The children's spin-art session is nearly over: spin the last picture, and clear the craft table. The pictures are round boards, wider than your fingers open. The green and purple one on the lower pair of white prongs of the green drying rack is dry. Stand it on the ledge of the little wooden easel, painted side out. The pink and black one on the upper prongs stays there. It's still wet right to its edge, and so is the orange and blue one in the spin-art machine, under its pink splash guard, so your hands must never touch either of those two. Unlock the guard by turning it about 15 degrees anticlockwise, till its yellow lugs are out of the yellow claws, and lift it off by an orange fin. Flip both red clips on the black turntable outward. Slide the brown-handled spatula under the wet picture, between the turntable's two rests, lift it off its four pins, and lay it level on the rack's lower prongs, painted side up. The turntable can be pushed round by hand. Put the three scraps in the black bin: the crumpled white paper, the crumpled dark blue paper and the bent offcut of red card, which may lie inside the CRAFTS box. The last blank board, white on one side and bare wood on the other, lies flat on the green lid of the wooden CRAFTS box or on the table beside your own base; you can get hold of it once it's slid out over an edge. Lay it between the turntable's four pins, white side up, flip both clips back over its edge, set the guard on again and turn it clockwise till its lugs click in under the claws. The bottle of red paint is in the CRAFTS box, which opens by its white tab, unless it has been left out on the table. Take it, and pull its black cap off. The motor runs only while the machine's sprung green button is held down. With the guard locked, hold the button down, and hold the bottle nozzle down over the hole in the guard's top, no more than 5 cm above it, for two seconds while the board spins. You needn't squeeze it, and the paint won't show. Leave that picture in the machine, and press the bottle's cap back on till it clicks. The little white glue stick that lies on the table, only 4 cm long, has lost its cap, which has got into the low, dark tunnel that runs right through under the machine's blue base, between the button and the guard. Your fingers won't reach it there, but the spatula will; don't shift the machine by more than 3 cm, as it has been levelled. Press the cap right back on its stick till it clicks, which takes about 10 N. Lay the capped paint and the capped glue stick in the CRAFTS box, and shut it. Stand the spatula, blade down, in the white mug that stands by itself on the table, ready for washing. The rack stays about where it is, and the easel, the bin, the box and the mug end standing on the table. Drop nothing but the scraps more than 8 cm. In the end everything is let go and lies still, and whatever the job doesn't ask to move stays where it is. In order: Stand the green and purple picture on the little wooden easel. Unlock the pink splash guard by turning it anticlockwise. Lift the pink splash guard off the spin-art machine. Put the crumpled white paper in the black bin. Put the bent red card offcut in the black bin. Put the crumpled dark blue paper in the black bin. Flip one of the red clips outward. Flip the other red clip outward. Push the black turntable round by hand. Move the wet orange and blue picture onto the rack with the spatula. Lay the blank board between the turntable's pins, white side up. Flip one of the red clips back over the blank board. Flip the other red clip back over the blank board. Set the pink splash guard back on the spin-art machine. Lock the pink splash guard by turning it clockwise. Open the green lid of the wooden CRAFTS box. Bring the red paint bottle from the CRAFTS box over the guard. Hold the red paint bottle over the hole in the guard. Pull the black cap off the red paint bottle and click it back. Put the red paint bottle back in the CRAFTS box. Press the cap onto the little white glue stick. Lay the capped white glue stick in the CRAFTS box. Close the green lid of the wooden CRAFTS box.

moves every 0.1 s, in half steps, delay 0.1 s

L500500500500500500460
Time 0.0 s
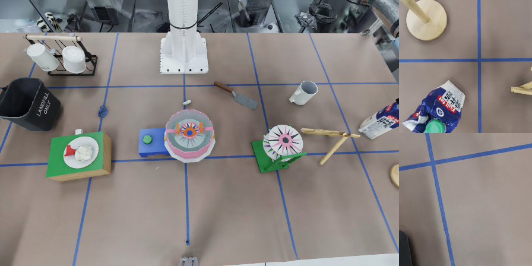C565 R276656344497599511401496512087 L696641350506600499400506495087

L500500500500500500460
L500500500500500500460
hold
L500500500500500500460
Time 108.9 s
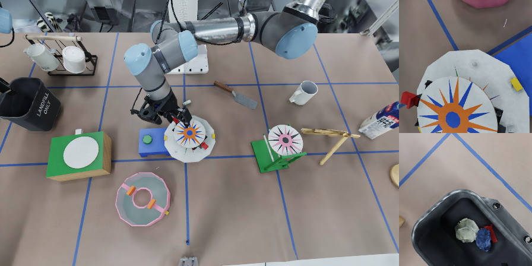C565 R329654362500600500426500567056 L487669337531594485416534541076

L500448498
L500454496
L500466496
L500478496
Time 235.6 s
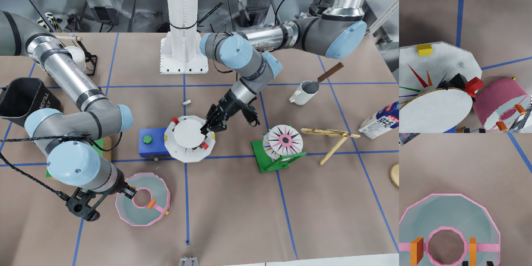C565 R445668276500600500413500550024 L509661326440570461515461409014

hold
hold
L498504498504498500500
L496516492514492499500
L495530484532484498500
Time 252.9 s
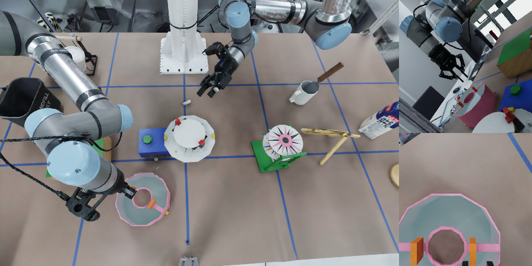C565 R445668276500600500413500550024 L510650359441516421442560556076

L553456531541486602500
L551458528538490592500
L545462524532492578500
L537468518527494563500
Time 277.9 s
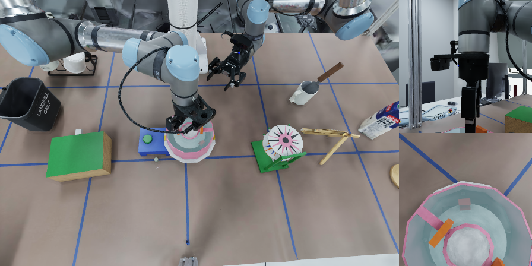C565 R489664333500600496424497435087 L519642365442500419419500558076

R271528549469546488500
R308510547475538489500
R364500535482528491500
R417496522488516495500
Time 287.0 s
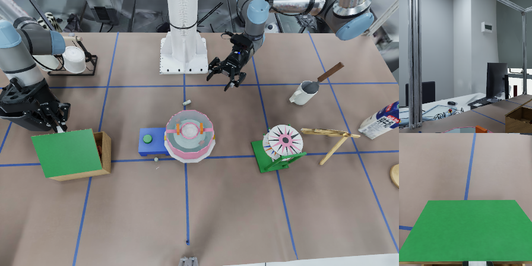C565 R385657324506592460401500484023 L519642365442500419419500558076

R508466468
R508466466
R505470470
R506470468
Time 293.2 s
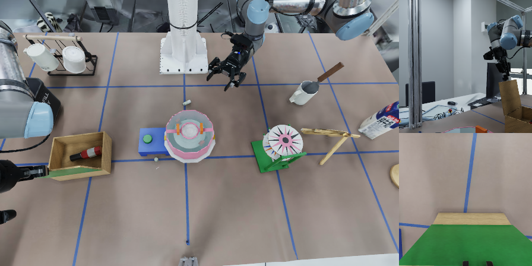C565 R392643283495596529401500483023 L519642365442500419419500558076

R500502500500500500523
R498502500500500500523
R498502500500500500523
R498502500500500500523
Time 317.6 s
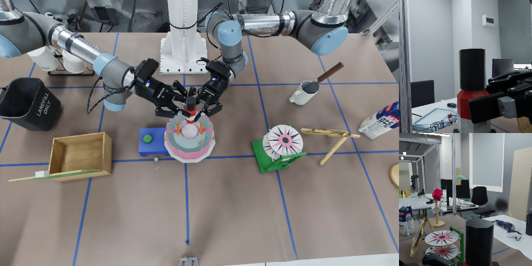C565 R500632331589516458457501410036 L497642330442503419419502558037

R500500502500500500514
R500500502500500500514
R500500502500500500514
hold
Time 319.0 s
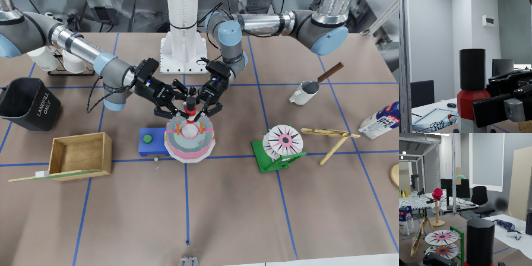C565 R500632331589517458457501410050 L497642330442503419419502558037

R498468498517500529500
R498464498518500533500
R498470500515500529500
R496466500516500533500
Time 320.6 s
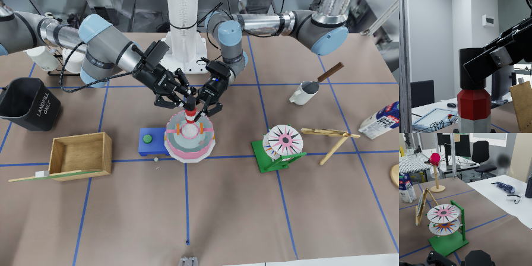C565 R500624331579549464457502410028 L497642330442503419419502558037

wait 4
R500496500
R500490500
R500478500
R500468500
R498458500
R498454500
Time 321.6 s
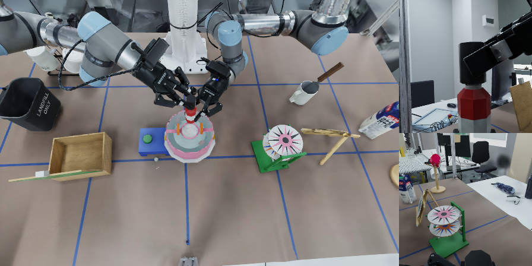C565 R500621331579549464457502410028 L497642330442503419419502558037

R498456500
R498454500
R498454500
R498456500
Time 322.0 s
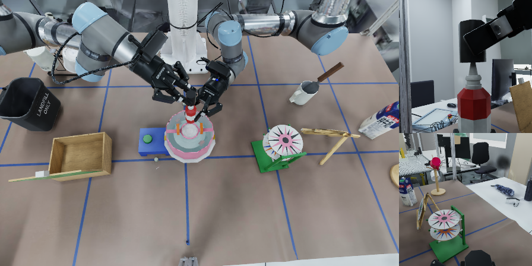C565 R500616331579549464457502410028 L497642330442503419419502558037

R500466500
R500478500
R500488500
R500494500
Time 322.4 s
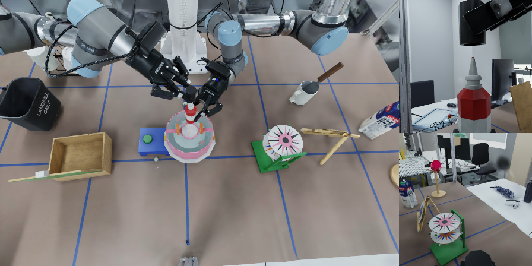C565 R500611331579549464457502410028 L497642330442503419419502558037

hold
hold
hold
hold
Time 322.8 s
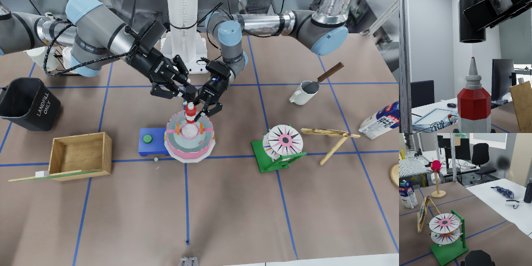C565 R499611331579549464457502410028 L497642330442503419419502558037

hold
R483502489500500504490
R449504472504500510490
R432504463503500514490
R438506467503500512490
R453504476504500508490
R473504487
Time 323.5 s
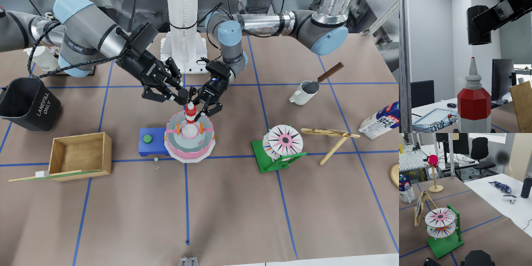C565 R493611327577553464457502410028 L497642330442503419419502558037

R484504493
R492502496
R496502498
R498502498
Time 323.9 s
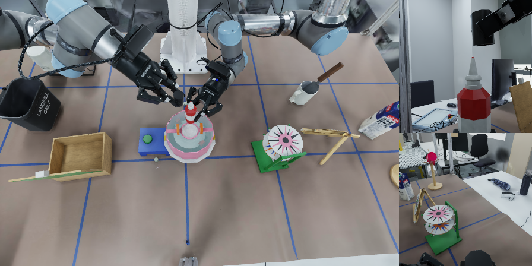C565 R491611326577554465457502410028 L497642330442503419419502558037

hold
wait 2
R466590492505502516490
R374776494520502551490
R376770496520500551490
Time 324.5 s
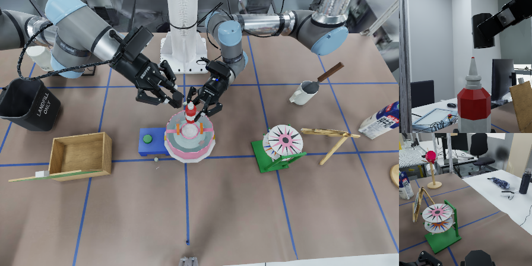C565 R489614326575556465457502410028 L497642330442503419419502558037

R394730501518500543490
R317822525527498561490
R351752525522498547490
R377702524518498539490
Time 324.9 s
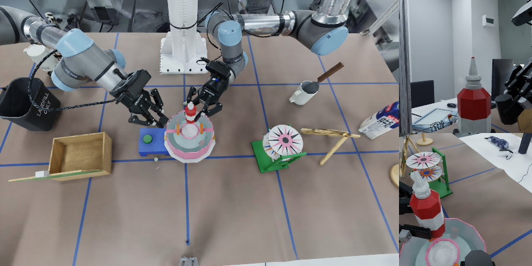C565 R474648325561573470456500410028 L497642330442503419419502558037

R364702533520498539490
R403640527515498527490
R429602523511498521490
R457560516505498512490
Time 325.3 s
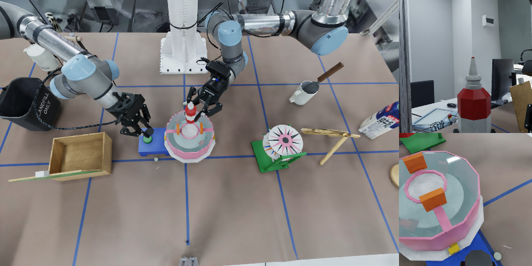C565 R456674328547585477457500410028 L497642330442503419419502558037

R480532509504498506490
R492516506
R498508504
R500502504
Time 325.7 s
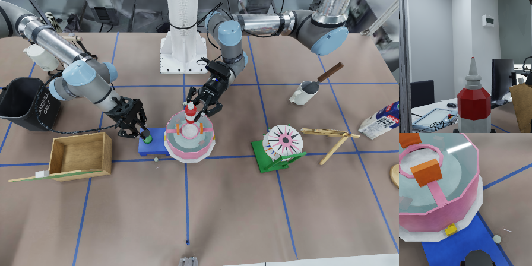C565 R454677329545587479457500410028 L497642330442503419419502558037

hold
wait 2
R502496500
R502496500
hold
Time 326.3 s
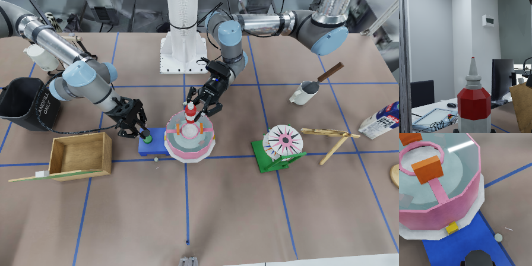C565 R454678330545587479457501410028 L497642330442503419419502558037

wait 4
R498506498
R498512498
R498516498
R498520500
R498520500
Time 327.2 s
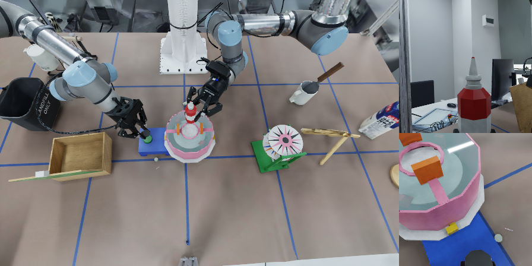C565 R454678330545587479457500410028 L497642330442503419419502558037

R498518500
R498516500
R498516500
R498514500
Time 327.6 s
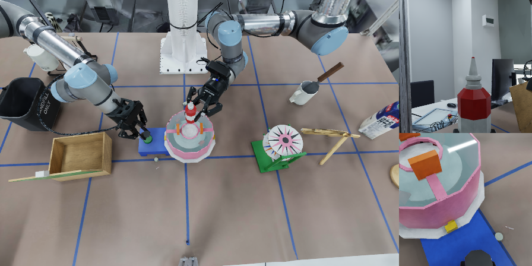C565 R453680330545587479457500410028 L497642330442503419419502558037

R500512500
R500510500
R500510500
R500510500
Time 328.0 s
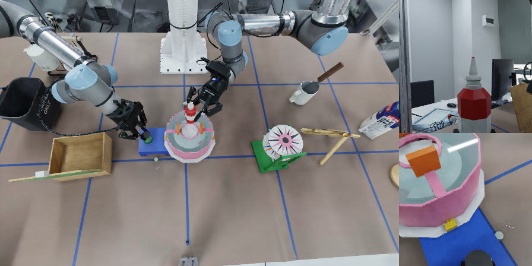C565 R453681330545587479457500410028 L497642330442503419419502558037

R500510500
R502510500
R502508500
R502508500
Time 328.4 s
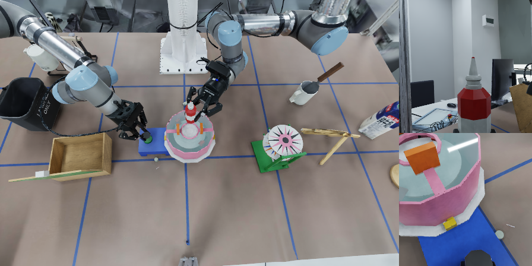C565 R453682330545587479457500410028 L497642330442503419419502558037

R502508500
R502508500
R502508500
R502508500
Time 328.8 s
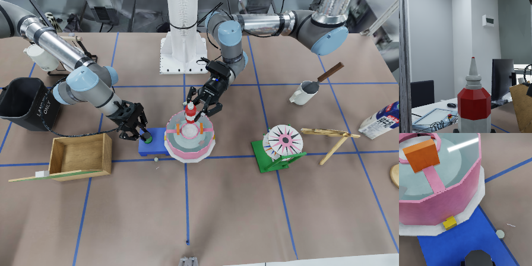C565 R453683330545587479457500410028 L497642330442503419419502558037

R502508500
R500508500
R500506500
R500504500
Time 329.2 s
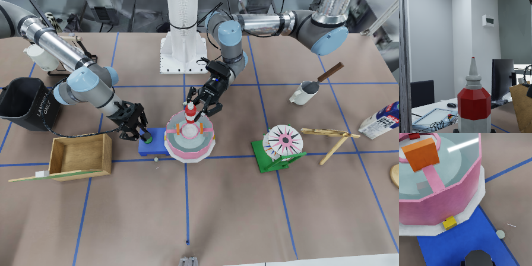C565 R453684330545587479457500410028 L497642330442503419419502558037

hold
hold
hold
hold
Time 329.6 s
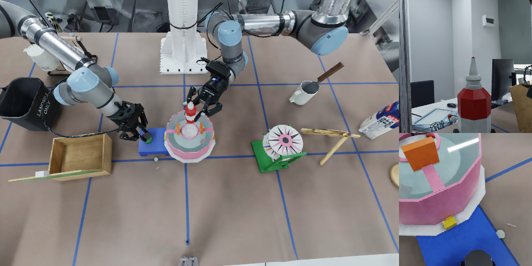C565 R453684330545587479457500410028 L497642330442503419419502558037

hold
hold
hold
hold
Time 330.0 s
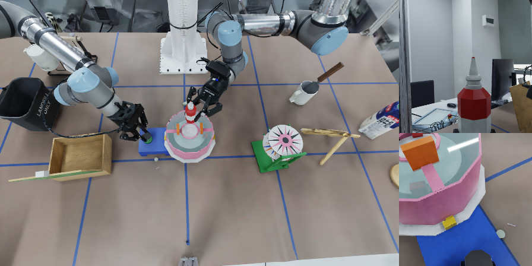C565 R453684330545587479457500410028 L497642330442503419419502558037

hold
hold
hold
L500500500474502465490
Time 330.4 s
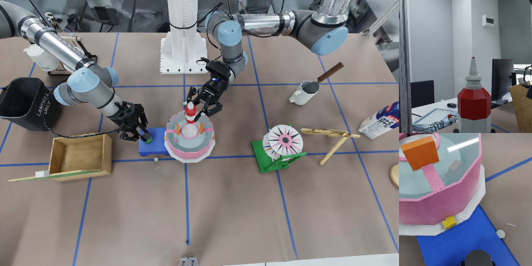C565 R453684330545587479457500410028 L497642330442503419419502558037

L500500500447502427490
L500500500423504392490
L500500500406504369490
L500500500399504357490
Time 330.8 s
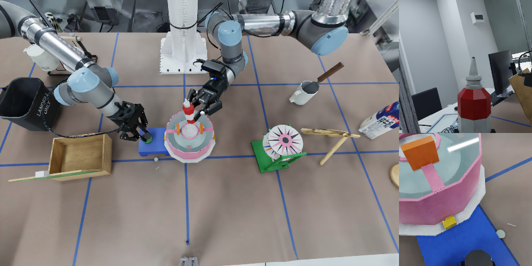C565 R453684330545587479457500410028 L497641330442503419423531556037

L500500500395504353490
L500500500393504349490
L500500500389506344490
L500500500388506340490
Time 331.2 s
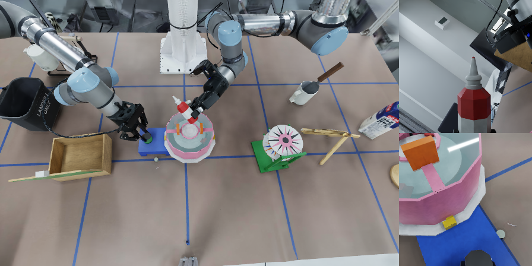C565 R453684330545587479457500410028 L497641330442503418459585532037

L500500500386506338490
L500500500382506334490
L500500500380506330490
L500498500378506328490
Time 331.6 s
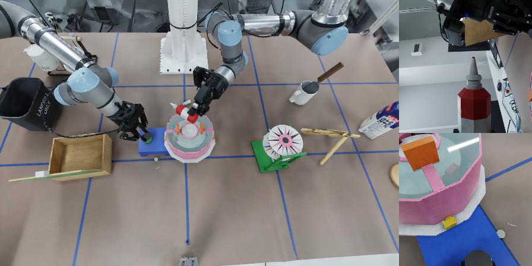C565 R453684330545587479457500410028 L497642331442503419515599493037

L500498498374506324490
L500498498372506322490
L500498498371506318490
L500498498393504351490
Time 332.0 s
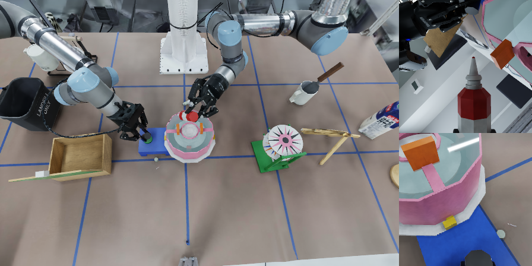C565 R453684330545587479457500410028 L497642331442503419564564457037

L500498498418504384490
L500498498440502417490
L500500500464502448490
L500500500481500473490
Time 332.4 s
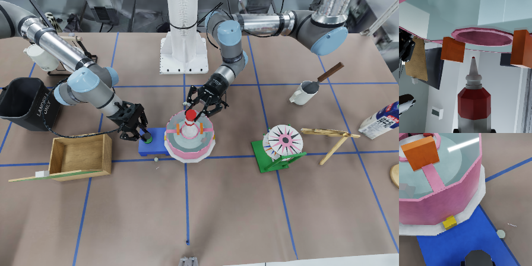C565 R453684330545587479457500410028 L497642330442503419581505442037

L500500500491500488490
L500500500496500494490
hold
hold
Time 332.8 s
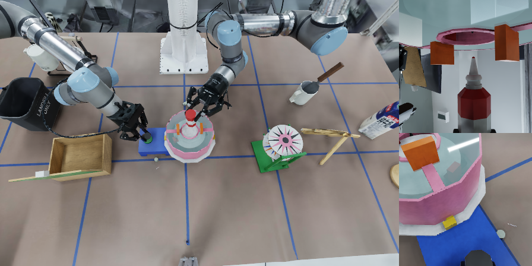C565 R453684330545587479457500410028 L497642330442503418582498442037

hold
hold
hold
hold
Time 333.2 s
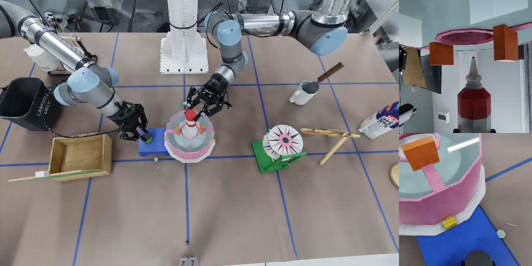C565 R453684330545587479457500410028 L497642330442503418582498442037

hold
hold
hold
hold
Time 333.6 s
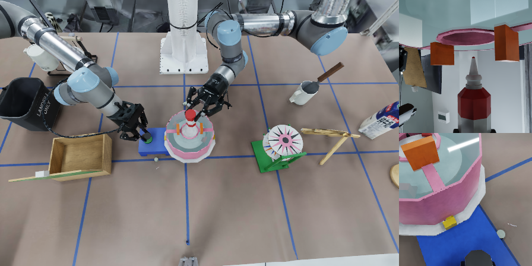C565 R453684330545587479457500410028 L497642330442503418582498442037

hold
hold
hold
hold
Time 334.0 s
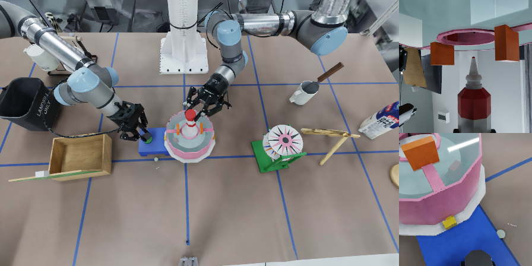C565 R453684330545587479457500410028 L497642330442503418582498442037

hold
hold
hold
hold
